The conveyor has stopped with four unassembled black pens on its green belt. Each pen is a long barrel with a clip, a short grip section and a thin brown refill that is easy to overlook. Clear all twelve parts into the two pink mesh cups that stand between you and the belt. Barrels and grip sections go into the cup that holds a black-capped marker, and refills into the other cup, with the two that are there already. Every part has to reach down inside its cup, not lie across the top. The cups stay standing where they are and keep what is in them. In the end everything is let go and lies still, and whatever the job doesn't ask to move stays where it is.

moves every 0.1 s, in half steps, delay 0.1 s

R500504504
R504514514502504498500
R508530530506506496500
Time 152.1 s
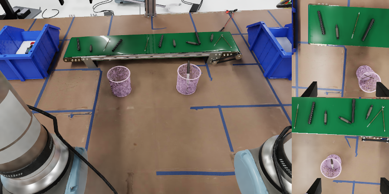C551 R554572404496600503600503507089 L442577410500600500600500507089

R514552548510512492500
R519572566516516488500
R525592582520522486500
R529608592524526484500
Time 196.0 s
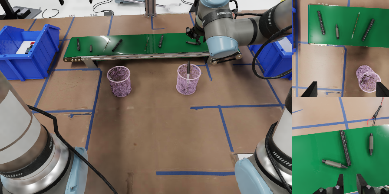C551 R559626431514580558598495482023 L442577410500600500600500507089

R587526571540524498500
R577522555534520498500
R564518541528516498500
R548514528520512500500
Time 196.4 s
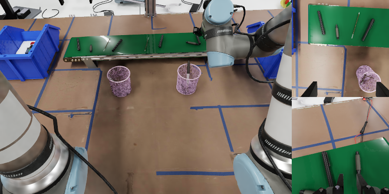C551 R567628438520571568596498473023 L442577410500600500600500507089

R532512518512508500500
R520510510506506500500
R510508506
R506506502
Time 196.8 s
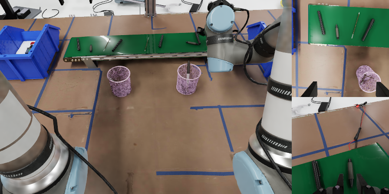C551 R572629441523566572595500469023 L442577410500600500600500507089

R504504502
R502504502
R502504502
hold
hold
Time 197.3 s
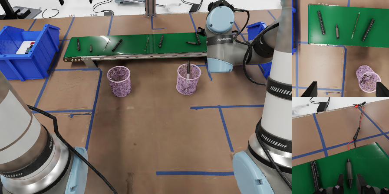C551 R572630441524566571595500469023 L442577410500600500600500507089

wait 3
R502508508
R506516516500498500500
R508524522
R508522520
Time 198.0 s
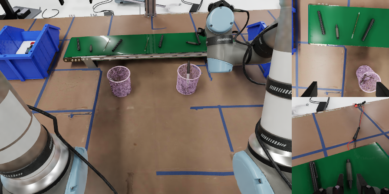C551 R573631442524566571595500469023 L442577410500600500600500507089

R506524518
R504524514
R502518510
R502512506
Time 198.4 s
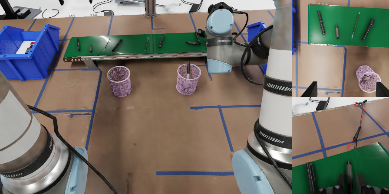C551 R574634444523566572595500469023 L442577410500600500600500507089

R500506504500498500478
R500504502500498500478
R500502500500498500478
hold
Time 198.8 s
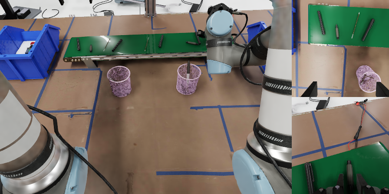C551 R574635445523566572595500470013 L442577410500600500600500507089

R500486500500500500488
R500472498500500500491
R492446484488488498491
R482420470478476498491
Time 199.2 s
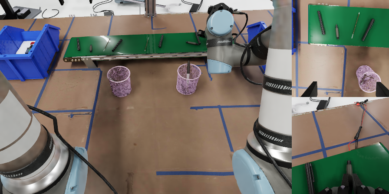C551 R574633445522566572595500470010 L442577410500600500600500507089

R463406436466466496491
R447398406460458496491
R435398385456454494491
R429400371454452494491
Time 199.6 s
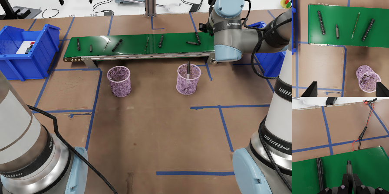C551 R570624439515574565598496482010 L442577410500600500600500507089

R429404369452450494491
R427408369452450494491
R431412375452450494491
R435414381452450494491
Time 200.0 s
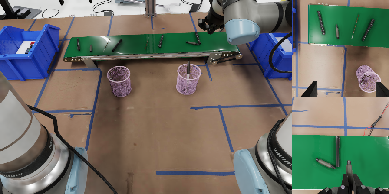C551 R562613424505586551600492504010 L442577410500600500600500507089

R451434410464462496491
R467454438476474498491
R482472464486486498491
R490484480494492500491
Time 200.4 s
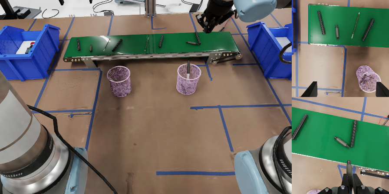C551 R556605413499593537597492522010 L442577410500600500600500507089

R494490490
R496494494
R498496498
hold
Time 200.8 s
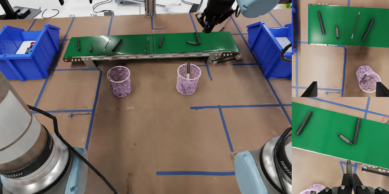C551 R555603411498594535597493525010 L442577410500600500600500507089

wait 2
R474522466490492498491
R423566385468470496491
R382604299446448493491
R394596313452452492491
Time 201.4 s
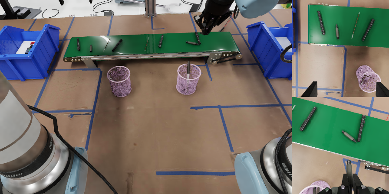C551 R551606407497595531595493529010 L442577410500600500600500507089

R406588313452452494491
R441558369468468496491
R465536414480478498491
R482520450488488498491
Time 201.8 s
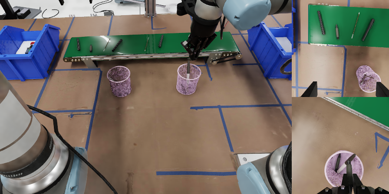C551 R539616385495599511588499548010 L442577410500600500600500507089

R492512474494494498491
R498508488
R500506494
R502504496
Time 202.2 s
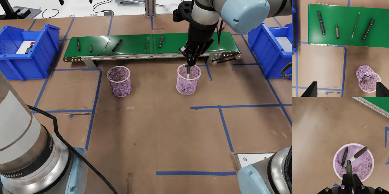C551 R537618381495600508586500551010 L442577410500600500600500507089

hold
hold
hold
hold
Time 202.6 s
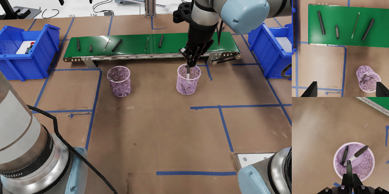C551 R538618380496600507586500552010 L442577410500600500600500507089

hold
R500512502496500498491
R498524504494500496491
R496534504490500494491
R496530504492500496491
R496534504488500492491
R496536504484500490491
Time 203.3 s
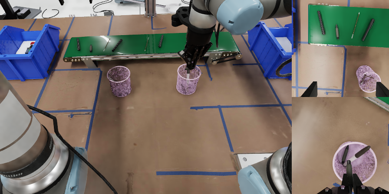C551 R538622381498600504586500552010 L442577410500600500600500507089

R494540506478500488491
R496532506482500488491
R494534506480500488491
R496536506482500488491
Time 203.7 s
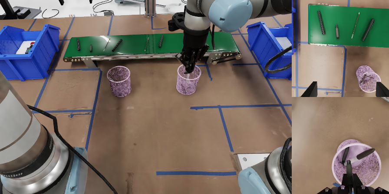C551 R537626381502600496586500552010 L442577410500600500600500507089

R494540506480500488491
R496532506484500490491
R496534504490500494491
R498536504494500496491
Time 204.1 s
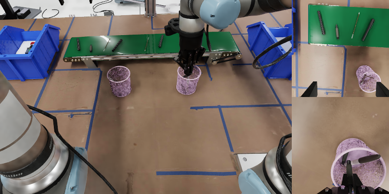C551 R537631382507599488586500552010 L442577410500600500600500507089

R498530502
R498522502500500500514
R498514502500500500507
R498508500500500500507
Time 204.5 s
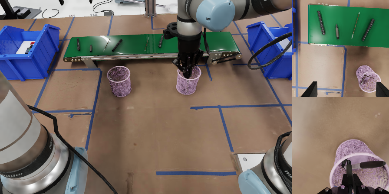C551 R537634382508599486586500552010 L442577410500600500600500507089

R498502500500500500507
R498458500
R500414500
R502402510510492512506
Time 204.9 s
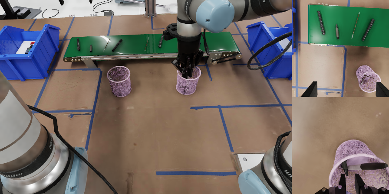C551 R537633382508599486586500552017 L442577410500600500600500507089

R504402520520484522506
R510416536530476534506
R514430550536472540506
R517440558540470544500
